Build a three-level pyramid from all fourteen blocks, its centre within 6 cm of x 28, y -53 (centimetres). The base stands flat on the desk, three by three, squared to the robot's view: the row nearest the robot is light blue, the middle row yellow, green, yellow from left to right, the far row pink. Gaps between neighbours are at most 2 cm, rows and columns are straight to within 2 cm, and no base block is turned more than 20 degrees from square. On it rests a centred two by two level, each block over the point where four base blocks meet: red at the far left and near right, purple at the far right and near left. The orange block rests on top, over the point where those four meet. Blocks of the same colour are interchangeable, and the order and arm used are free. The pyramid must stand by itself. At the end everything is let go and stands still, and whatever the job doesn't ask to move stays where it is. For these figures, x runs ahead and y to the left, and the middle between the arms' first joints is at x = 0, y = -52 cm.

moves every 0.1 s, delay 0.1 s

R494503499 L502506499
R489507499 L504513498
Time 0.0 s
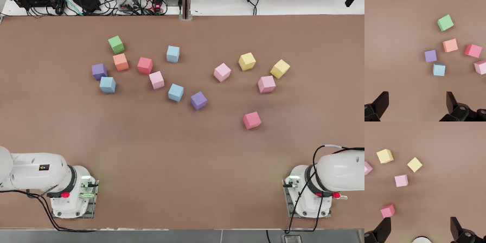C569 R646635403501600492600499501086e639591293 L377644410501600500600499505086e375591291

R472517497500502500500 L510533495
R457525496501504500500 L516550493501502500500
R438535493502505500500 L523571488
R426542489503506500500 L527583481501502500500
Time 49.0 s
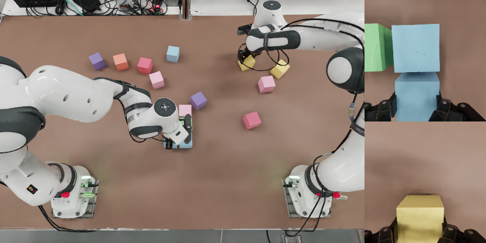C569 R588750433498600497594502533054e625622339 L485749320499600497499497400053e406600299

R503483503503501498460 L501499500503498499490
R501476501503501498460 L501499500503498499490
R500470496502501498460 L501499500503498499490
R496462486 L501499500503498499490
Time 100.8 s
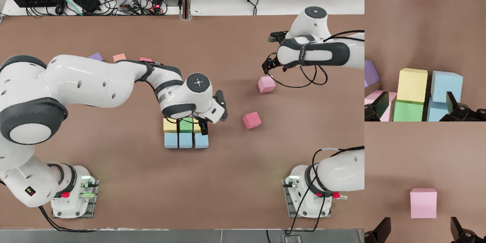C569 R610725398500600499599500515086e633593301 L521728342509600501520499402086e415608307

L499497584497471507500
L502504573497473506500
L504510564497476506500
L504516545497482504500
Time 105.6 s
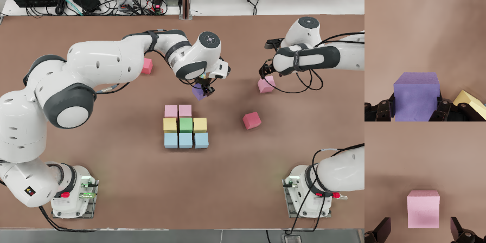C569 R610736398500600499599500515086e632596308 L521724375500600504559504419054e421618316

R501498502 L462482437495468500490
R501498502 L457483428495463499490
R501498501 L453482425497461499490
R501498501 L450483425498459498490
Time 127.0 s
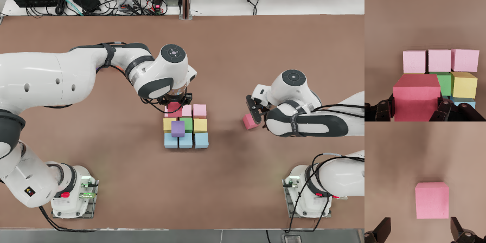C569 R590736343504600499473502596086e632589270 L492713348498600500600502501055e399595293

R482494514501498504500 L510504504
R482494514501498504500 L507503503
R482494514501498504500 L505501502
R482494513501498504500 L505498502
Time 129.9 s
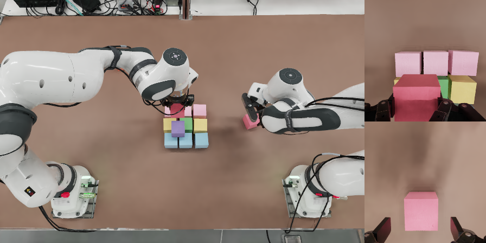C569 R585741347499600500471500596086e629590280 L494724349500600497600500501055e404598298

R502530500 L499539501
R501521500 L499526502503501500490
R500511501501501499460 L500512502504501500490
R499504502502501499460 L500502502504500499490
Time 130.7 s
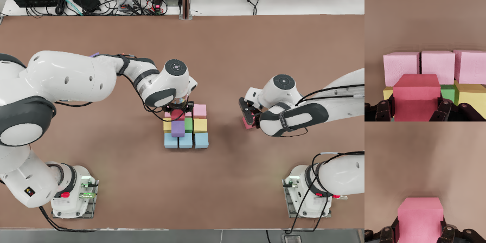C569 R584749347499600498472501596054e626591290 L494735348500600496600500501055e408602302

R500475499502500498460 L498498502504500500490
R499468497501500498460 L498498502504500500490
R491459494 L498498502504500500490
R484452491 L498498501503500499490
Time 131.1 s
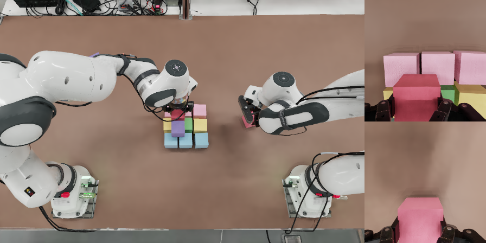C569 R583745348499600498473502596054e627591286 L494735349499600498600501501055e408602302

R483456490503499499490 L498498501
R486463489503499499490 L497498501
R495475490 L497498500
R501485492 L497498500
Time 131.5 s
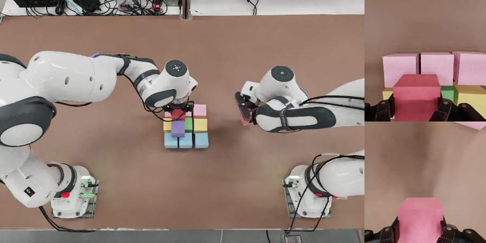C569 R577735346499600499470501595054e628589278 L495735349500600498600500501055e408602302

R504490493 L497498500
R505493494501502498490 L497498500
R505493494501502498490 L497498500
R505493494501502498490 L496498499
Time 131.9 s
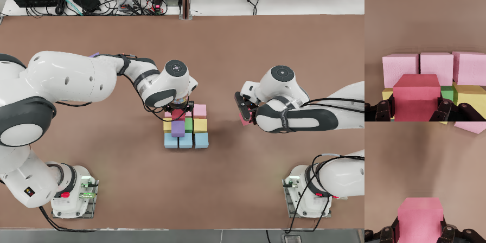C569 R577735346499600499470500595053e629589276 L495735349500600498600500501055e408602302

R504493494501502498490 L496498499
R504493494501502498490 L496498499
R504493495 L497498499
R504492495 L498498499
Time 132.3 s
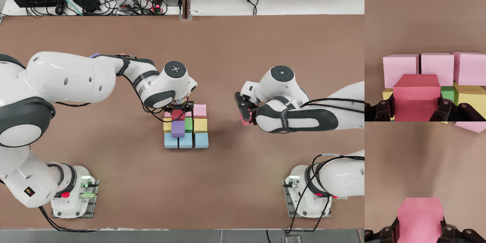C569 R577735346499600499471501596053e629589276 L494735349500600499600500501055e408602302

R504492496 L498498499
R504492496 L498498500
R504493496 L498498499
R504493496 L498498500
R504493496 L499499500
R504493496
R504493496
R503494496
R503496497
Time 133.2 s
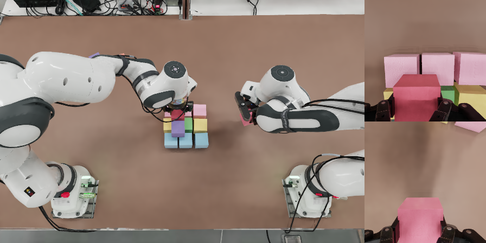C569 R577733345500600499472501596053e629589275 L494735349500600499600500501055e408601302

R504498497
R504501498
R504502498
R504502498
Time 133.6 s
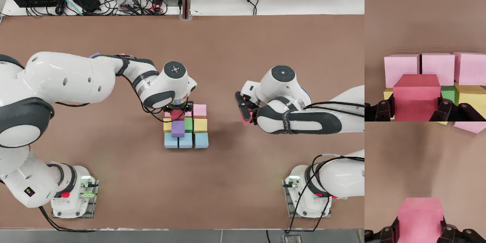C569 R577733345500600500472500596053e630589273 L494735349500600500600500501055e408601302

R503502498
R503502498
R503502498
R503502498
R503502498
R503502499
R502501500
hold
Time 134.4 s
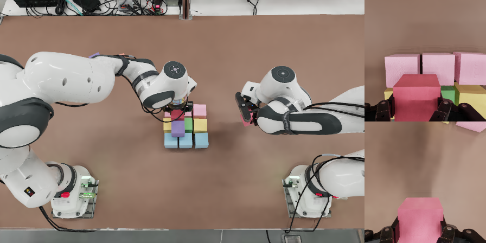C569 R577733344500600499472501596053e630589273 L494735349500600500600500501055e407601301

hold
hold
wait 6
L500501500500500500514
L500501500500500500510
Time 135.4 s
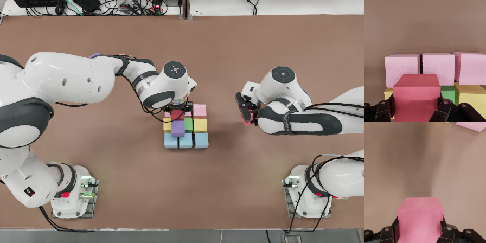C569 R578733345500600500472500596053e630589273 L494735349500600500600500501055e407601301

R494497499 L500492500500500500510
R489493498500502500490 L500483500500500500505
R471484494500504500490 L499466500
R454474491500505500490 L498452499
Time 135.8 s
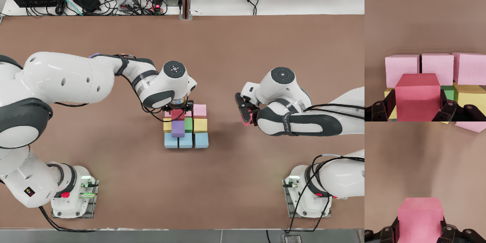C569 R576732344500600501474499596053e630589272 L494732350501600501600499501065e406600300

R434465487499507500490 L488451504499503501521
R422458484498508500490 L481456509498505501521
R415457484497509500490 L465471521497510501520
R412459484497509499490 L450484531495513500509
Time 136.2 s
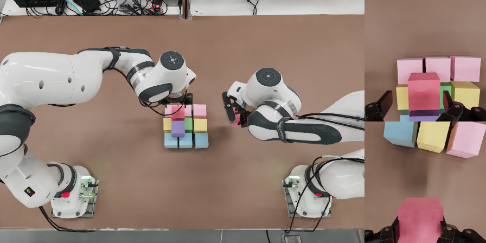C569 R556721339500600504481496598053e629589270 L490718353499600505600501497086e400596295

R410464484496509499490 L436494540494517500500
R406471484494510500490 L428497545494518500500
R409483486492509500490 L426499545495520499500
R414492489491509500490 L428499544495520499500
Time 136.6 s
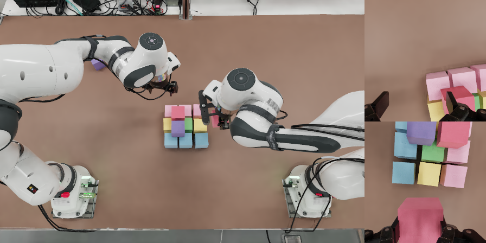C569 R532708332500600508491492599053e625590273 L469717370498600503598503480086e394594295

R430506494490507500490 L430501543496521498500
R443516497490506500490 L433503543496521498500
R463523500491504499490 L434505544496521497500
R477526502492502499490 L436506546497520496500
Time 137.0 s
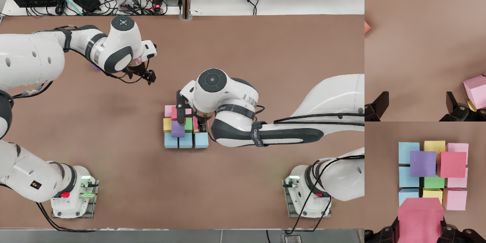C569 R515708330499600505497495600053e619592284 L446718385496600502592504461086e389594297

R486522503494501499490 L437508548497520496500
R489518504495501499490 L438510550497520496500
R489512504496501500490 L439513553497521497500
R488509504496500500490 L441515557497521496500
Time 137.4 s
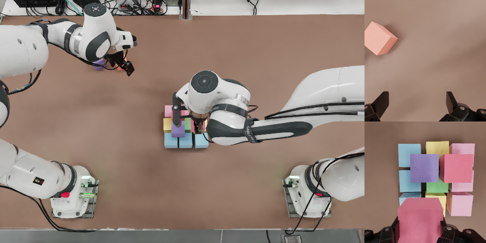C569 R515712329501600504498496600053e616594289 L422718399496600502582504444086e385595301

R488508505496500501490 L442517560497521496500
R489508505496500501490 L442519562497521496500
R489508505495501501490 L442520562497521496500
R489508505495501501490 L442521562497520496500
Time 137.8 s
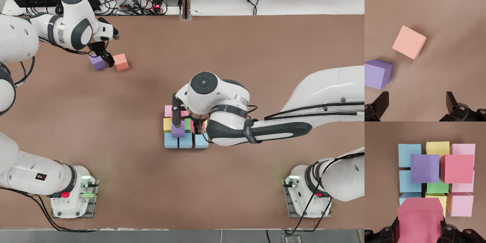C569 R514712329501600504498496600053e616594290 L401721415496600502569504428086e382598310

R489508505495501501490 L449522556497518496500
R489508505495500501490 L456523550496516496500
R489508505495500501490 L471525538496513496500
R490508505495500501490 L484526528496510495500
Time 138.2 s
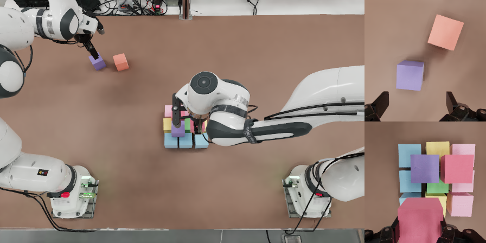C569 R514712329501600504498496600053e616594290 L383726429496600503557505418086e379604320

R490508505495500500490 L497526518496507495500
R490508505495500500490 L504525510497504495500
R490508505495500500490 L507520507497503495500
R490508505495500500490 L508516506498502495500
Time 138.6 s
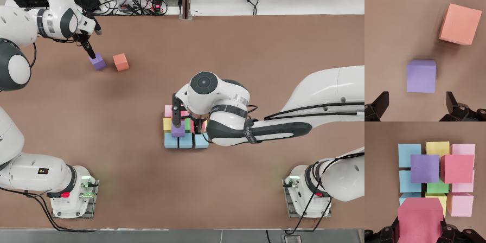C569 R514712329501600504498496600053e615594290 L380732432495600501554503416086e378608326

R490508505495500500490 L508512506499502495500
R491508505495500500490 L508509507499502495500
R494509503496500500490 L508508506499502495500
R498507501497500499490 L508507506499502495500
